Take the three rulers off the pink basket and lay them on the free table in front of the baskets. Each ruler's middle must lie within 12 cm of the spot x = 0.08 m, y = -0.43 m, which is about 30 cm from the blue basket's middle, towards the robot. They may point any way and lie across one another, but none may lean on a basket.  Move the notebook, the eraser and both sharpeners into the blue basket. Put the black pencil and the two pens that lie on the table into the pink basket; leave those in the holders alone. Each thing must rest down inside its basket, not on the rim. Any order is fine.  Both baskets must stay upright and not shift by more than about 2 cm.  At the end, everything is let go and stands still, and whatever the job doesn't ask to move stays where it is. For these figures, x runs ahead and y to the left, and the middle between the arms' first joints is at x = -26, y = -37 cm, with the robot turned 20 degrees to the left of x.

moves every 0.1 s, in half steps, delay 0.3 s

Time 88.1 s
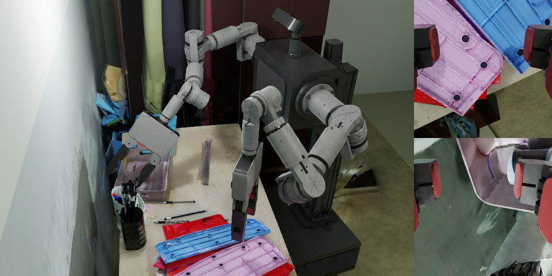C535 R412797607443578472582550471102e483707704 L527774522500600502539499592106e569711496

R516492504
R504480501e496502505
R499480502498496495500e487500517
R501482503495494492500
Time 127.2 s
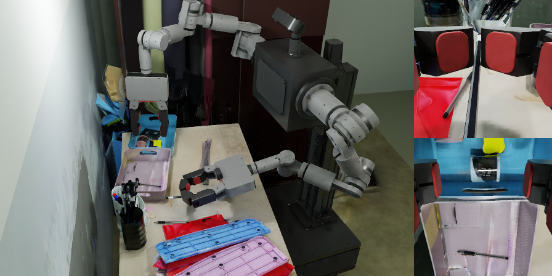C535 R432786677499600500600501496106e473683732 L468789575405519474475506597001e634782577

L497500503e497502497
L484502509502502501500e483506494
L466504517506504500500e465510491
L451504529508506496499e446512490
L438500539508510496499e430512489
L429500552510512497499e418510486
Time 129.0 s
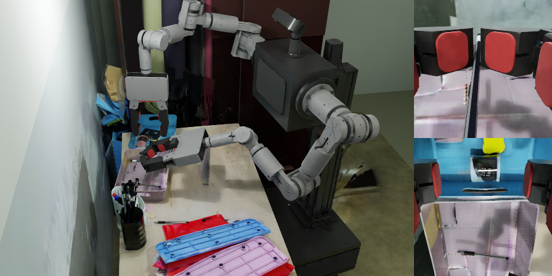C535 R432786677499600500600501496106e473683732 L426782629409537519521501598002e572774567

L498496523496506499499e480484497
L499500508e493494497
hold
hold
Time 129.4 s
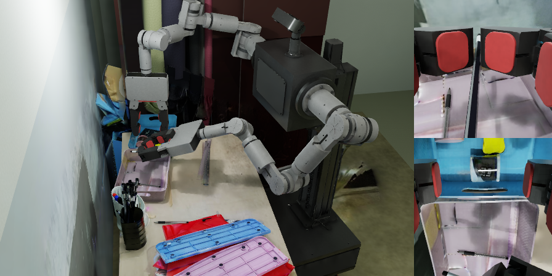C535 R432786677499600500600501496106e473683732 L425780637412541525529505595002e563768566

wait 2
L500510500498510495499
L500522500495520490499
L498526499493522489499
L498526499493520489499e478476468
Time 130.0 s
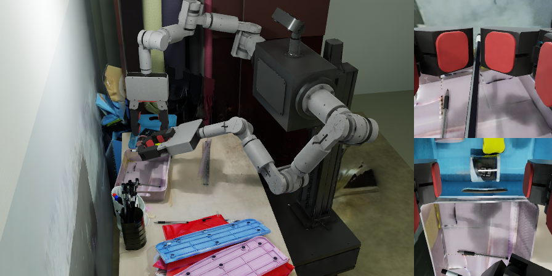C535 R432786677499600500600501496106e473683732 L425781639413542526532506595002e562767565

L497526501494520487499e478474474
L499526502496522488499
L499524502497520490499
L498526499496516492499
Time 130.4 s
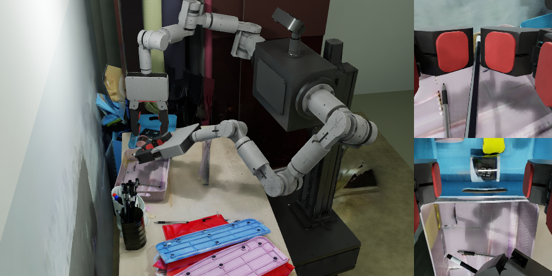C535 R432786677499600500600501496106e473683732 L425787639422551537546507588002e557762556

L500526500496512492499e486480493
L499524502498510495499e489488500
L500528500497506497499
L499526502499504497499
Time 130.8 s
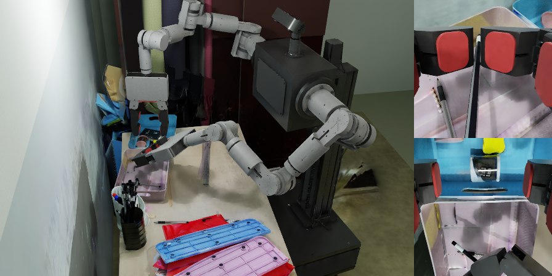C535 R432786677499600500600501496106e473683732 L424793639431557545558506581002e552755550

L500526500
L500526500
L500526500
L500528500
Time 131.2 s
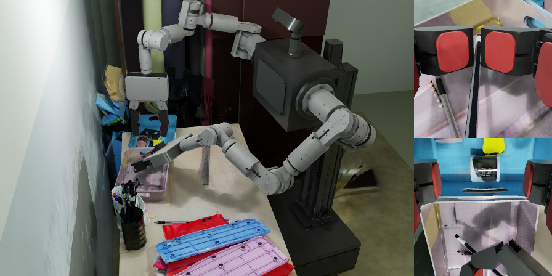C535 R432786677499600500600501496106e473683732 L424798638435560547562506579002e551754550

L499526502
L500528500e510516512
L500514500500500500540e508512512
L500504500500500500540
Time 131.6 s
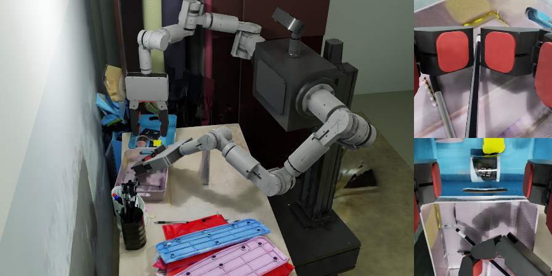C535 R432786677499600500600501496106e473683732 L424803639435559547562505579002e552756551

L500500500500500500540
L500500500500500500540
L500500500500500500540
L500498500500500500530
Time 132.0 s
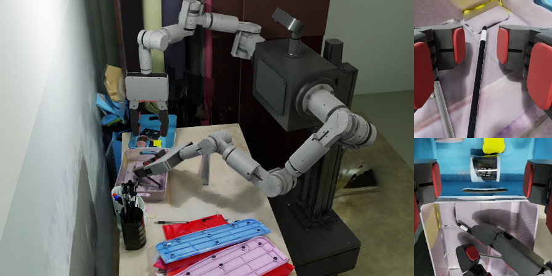C535 R432786677499600500600501496106e473683732 L424808638435560547562506579047e554758552

L500488500500500500539
L500478500500500500505
L500474500
L500474500
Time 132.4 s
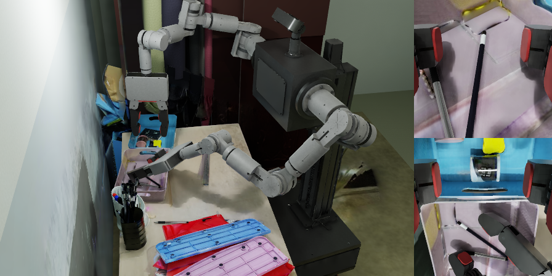C535 R432786677499600500600501496106e473683732 L424807638435560547562506579105e554758552

L500474500
L500474500501496503500
L500474500502490505505
L500474500502488505505
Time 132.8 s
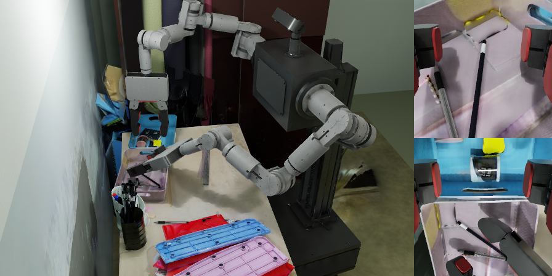C535 R432786677499600500600501496106e473683732 L424802638435560547562506578106e553757552

L503476499502486505500
L501474498504482508500
L500476500504480508500
L500476500504482508500
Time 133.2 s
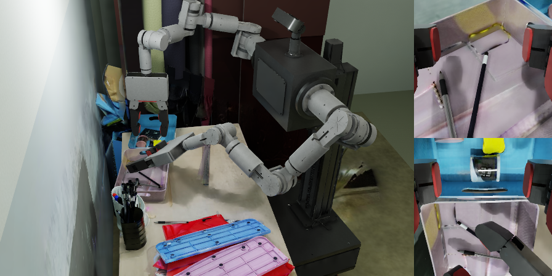C535 R432786677499600500600501496106e473683732 L424796638430557543556506583106e555759555

L500474500505482508500
L501476498505480508500
L499476497503480510500
L501474498503482510500
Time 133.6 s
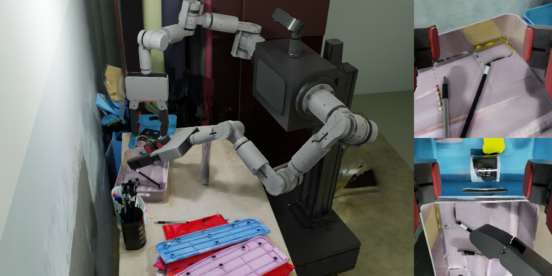C535 R432786677499600500600501496106e473683732 L424790638421551534543507590106e560765563

L500484500502490505500e507504515
Le497498497
hold
hold
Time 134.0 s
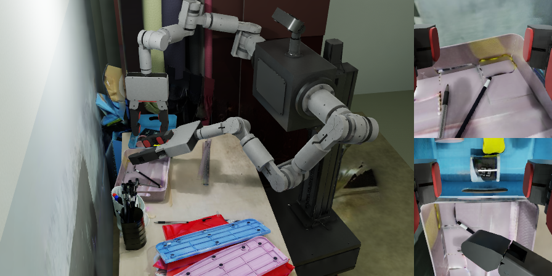C535 R432786677499600500600501496106e473683732 L424784639414544525531505595106e564768571

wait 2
L504500491e507506498
L511506466503494503500e530524494
L520516429506484507500e562544489
L536520394507478509500e590556487
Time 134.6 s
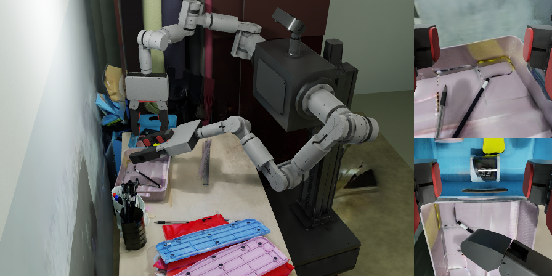C535 R432786677499600500600501496106e473683732 L424784639414544525531505595106e565769571

L554520367507474509500e614560485
L573520346505470510500e633554488
L590516333500468511500e645544488
L601510333498470510500e647528489
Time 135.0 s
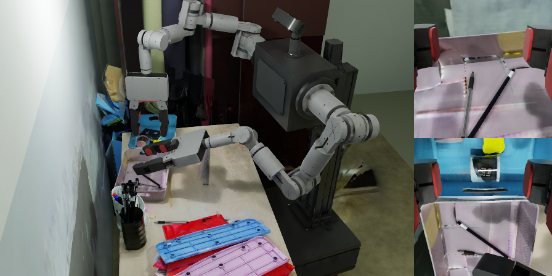C535 R432786677499600500600501496106e473683732 L430786621409539516518503598106e579777569

L603502344495472507500e638514490
L595496367493476506500e616502492
L576492400494482504500e591496491
L547494443495490502500e553496496
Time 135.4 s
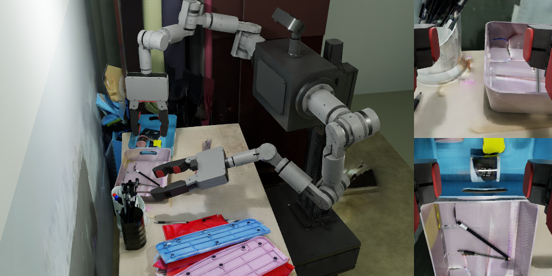C535 R432786677499600500600501496106e473683732 L449788586405532495495503600106e608785566

L518500479e522498498
L503500497
hold
hold
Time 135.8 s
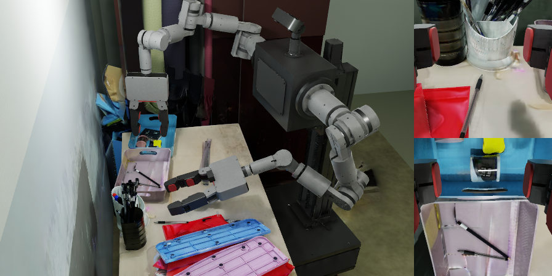C535 R432786677499600500600501496106e473683732 L462787568406528483484506599106e624785565

hold
L496510500500502500460
L490520498500502500460
L488522498500500500474
L488522498500500500482e505498508
L487524500500502500515e507498509
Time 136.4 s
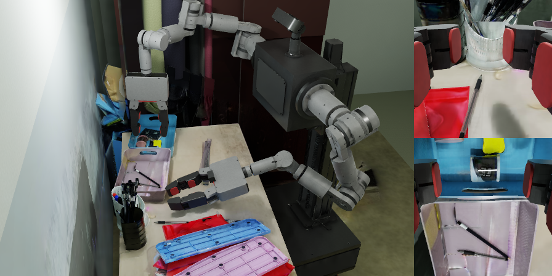C535 R432786677499600500600501496106e473683732 L462788568405528484485506599054e625785564

L487524500
L489524500
L490524498499502502512
L488522498499502502517
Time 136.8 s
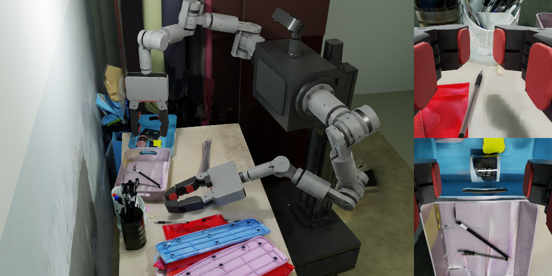C535 R432786677499600500600501496106e473683732 L459793567405528484486506599030e625785564

L488522498
L488522498
L487522500499502502508
L488522498499502502513
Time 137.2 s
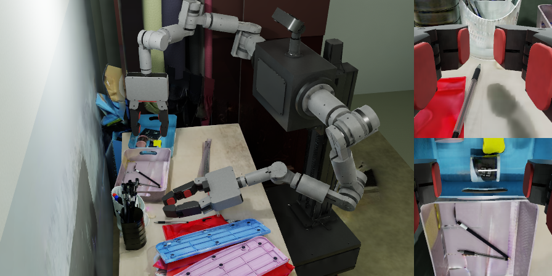C535 R432786677499600500600501496106e473683732 L457799567405528485486505599034e625785563

L488522498
L490524498
L492524499500500500507
L494524498500500500514
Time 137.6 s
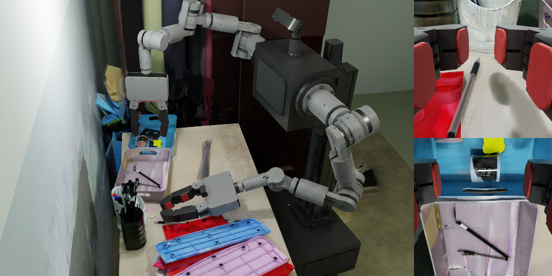C535 R432786677499600500600501496106e473683732 L454804567405527486487505599035e625785562

L496524499500500500506
L498518499
L499510502500502500506
L500504506500500500512
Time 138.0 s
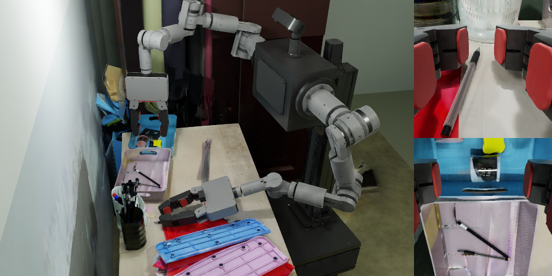C535 R432786677499600500600501496106e473683732 L453809567405527486487506599038e624785562

L498502510500500500512
L498500510
L500502513
L500500500500500500506
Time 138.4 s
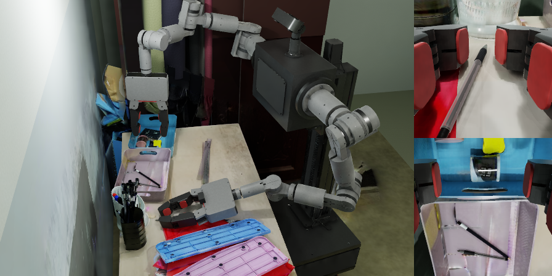C535 R432786677499600500600501496106e473683732 L453811567405527486488506599041e624785562

L500500500500500500512
L501504503500500500511
hold
hold
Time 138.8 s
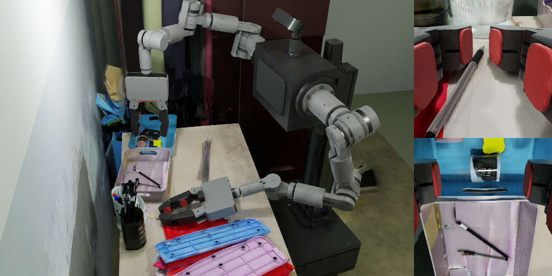C535 R432786677499600500600501496106e473683732 L452811569405527487488506599036e624785563

L500502500500500500471
L500502500500500500478
L500504500
L500506500
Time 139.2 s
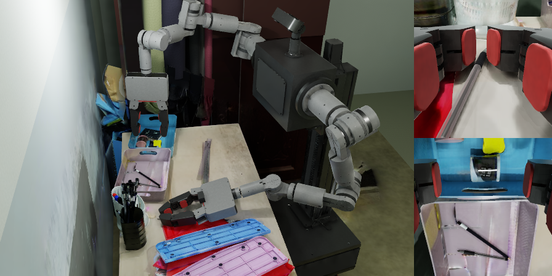C535 R432786677499600500600501496106e473683732 L452811568405527487488506599017e624785563

L500506500
L500506500
hold
hold
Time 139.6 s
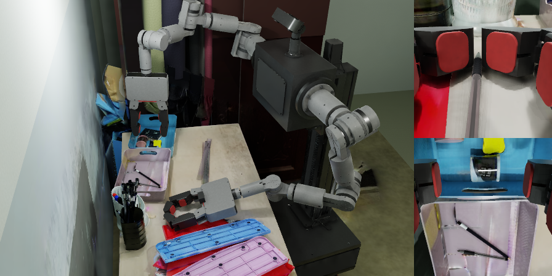C535 R432786677499600500600501496106e473683732 L452812569404527487488506599001e624785563

L500490504
L503480510
L504480512
L502478511
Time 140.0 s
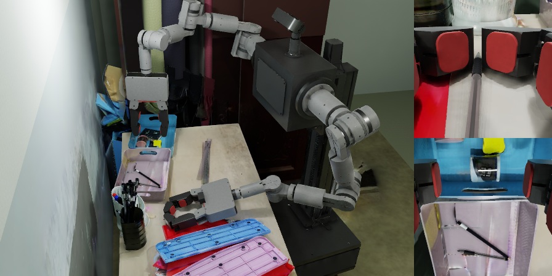C535 R432786677499600500600501496106e473683732 L452812569405527487488507599001e624785563

L504478508e496502494
L504478506e497502490
L503476503501500503499
L502474501
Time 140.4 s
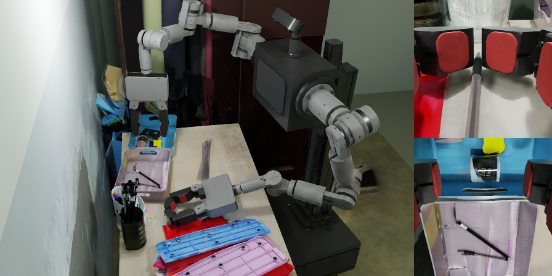C535 R432786677499600500600501496106e473683732 L453808571405527487488506599001e624785565

L503474499499500504499
L504476501
L504476501500500504499
L502476501
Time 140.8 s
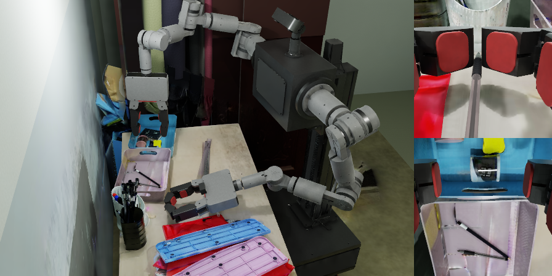C535 R432786677499600500600501496106e473683732 L453802572404525487488505599001e624785564

L503476499499500504499
L503476499
L504476501501500503499
L504474501500500504499
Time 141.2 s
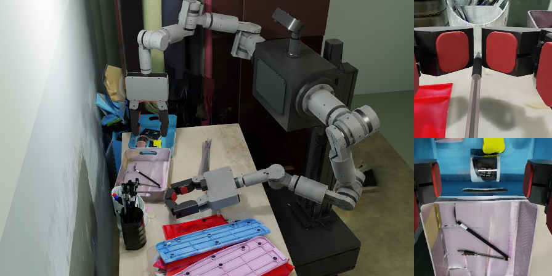C535 R432786677499600500600501496106e473683732 L454797572404523487488505599001e625785564

L503476499
L502476501499500504499
L502486501
hold
